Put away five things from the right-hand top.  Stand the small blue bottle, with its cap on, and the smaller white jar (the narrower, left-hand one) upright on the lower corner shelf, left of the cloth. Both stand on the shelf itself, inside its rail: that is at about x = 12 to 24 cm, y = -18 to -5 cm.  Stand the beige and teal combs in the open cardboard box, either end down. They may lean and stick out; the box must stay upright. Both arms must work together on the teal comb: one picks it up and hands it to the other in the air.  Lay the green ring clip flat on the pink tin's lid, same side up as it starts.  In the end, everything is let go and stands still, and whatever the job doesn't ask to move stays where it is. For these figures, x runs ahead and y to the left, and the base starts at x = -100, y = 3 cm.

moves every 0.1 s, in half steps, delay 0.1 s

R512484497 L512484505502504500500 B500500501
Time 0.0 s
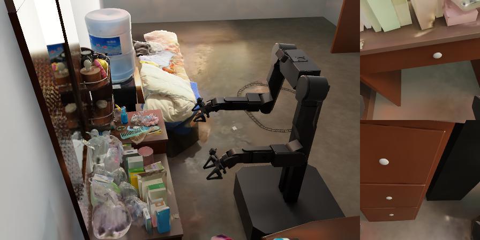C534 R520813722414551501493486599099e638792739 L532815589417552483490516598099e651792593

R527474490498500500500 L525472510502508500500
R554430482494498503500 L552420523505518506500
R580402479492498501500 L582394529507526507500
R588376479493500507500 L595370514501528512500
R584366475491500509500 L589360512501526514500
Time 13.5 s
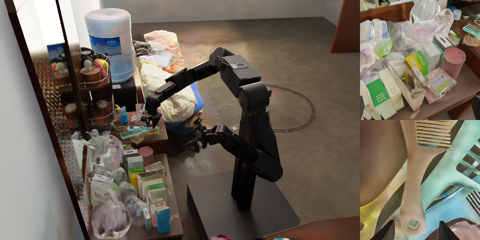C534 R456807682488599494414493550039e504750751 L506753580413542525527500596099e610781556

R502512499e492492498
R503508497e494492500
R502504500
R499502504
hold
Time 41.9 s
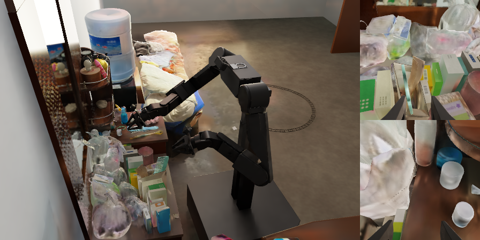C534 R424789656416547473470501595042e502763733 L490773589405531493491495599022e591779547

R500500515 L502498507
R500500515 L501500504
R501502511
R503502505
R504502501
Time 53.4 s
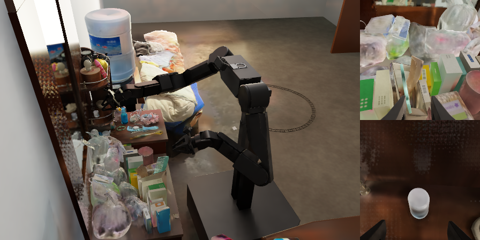C534 R389769679415550483480500598054e491749733 L490773589405531494492494599022e591779547

R605482541498516510500
R609490550499524504500e565538545
R603506549500528500500e559540529
R601526542495530495500
R571558528496530491500
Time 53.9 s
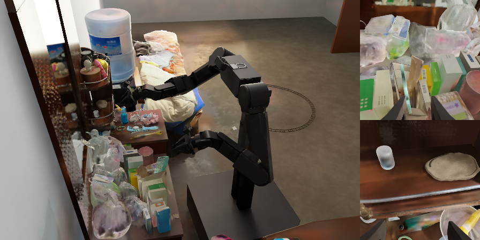C534 R413769692412546504505500600054e504759742 L490773589405531494492494599022e591779547

R544582513497530487500
R527594501498528483500
R520598493499524481500
R512570501499516487500
R507546504500510492500
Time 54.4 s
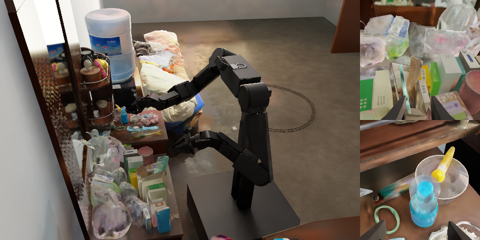C534 R422786696420555525530502595054e508766737 L490773589405531494492494600022e591779547

R505524505501506494500
R504512501
hold
R503504497
R501502496
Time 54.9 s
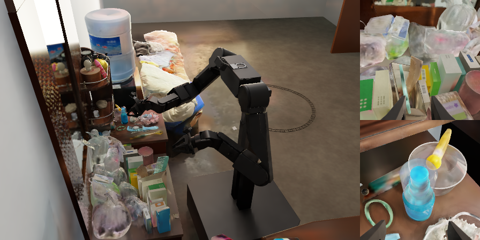C534 R423790697423557528534500594054e508768734 L490773589405531494492494600022e591779547

R501502496
hold
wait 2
R491512502
R480522505
R473536510
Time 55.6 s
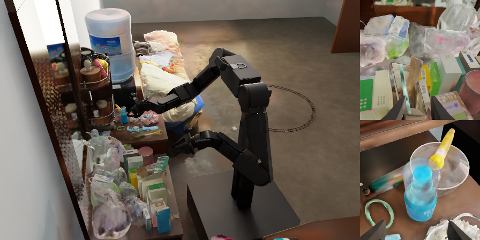C534 R422792697422557528533500594054e508768734 L490773589405531494492494600022e591779547

R469538517
R470534521
R472526522
R473514518
R473506516
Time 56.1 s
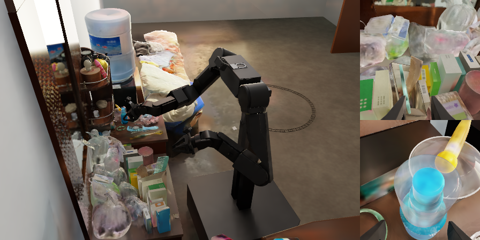C534 R415800699423557528533499594054e508770731 L490773589405531494492494600022e591779547

R481498510
R492498506
R498498501
R498496501
R498496501
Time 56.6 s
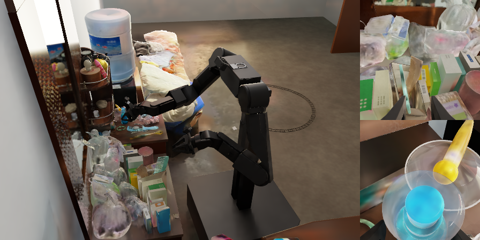C534 R413800701423557528534499594054e507770730 L490773589405531494492494600022e591779547

R498496501
R498496501
R498496501
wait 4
R500500500500500500495
R500498500500500502495
R500500500500500500490
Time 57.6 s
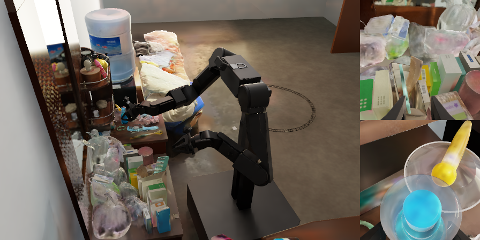C534 R412800701423557528534500594052e507770730 L490773589405531494492494600022e591779547

R500502498500500500490
R500500498500500500490
R500502498500500500490
R500500498500500500495
R500502498500500500495
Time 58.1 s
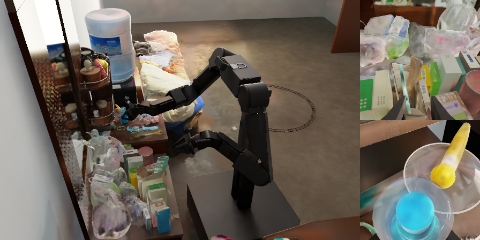C534 R412800701423557528534500594040e507770730 L490773589405531494492494600022e591779547

R508486500500500500495
R518474502500500500505
R522440501501490504500
R524408504503482511500
R507388504503470519500
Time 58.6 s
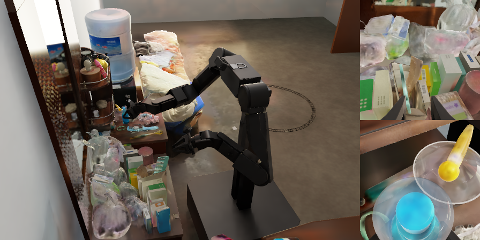C534 R415794698423559524531502595040e507768732 L490773589405531494492494599022e591779547

R493386486502460523500
R491390479502456523500
R487386484502456525500
R479386493501460527500e508462550
R471386493501462527500e500462539
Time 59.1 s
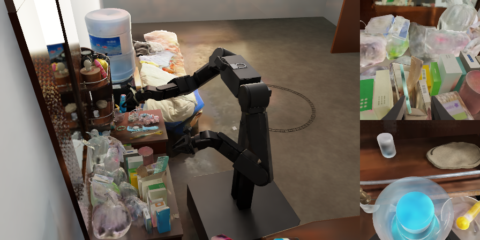C534 R414770692411544493493502600040e508760746 L490773589405531494492494599022e591779547

R444416492498478522500
R419448500501492519500
R410494506499502510500
R418526498499504504500
R436550492
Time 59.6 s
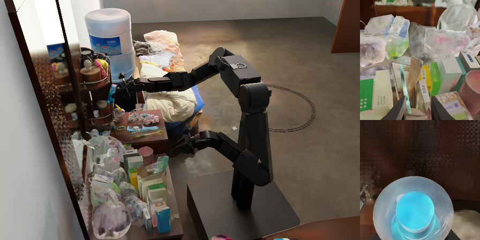C534 R398755688406527478477500597040e503754746 L490773589405531494492494600022e591779547

R447554497501502494500
R451546504505502481500
R451538504508502467500
R458520504510504468500
R467518502508504469500
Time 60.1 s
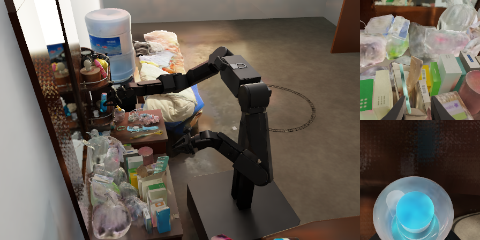C534 R386767686412543479477500597040e495751737 L490773589405531494492494599022e591779547

R483526502506500475500
R490528506507500481500
R496516507504502491500
R497504505e499504496
R501504502
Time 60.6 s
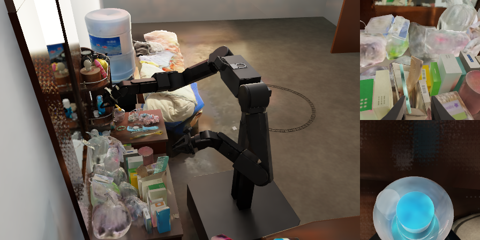C534 R383771686420557481477500597040e489746733 L490773589405531494492494599022e591779547

R501504502
R500502506
R500502506
R500504506
R500502506
R501502504
R501502504
hold
R501502502500500500523
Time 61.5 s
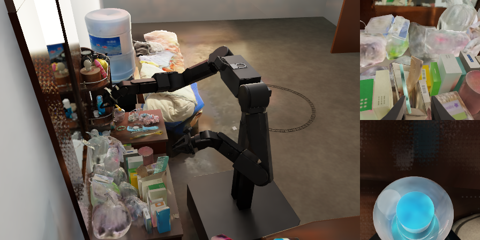C534 R383771685421558481477500597040e489747732 L490773589405531494492494599022e591779547

R502502500500500500523
R500502500500500500516
hold
hold
hold
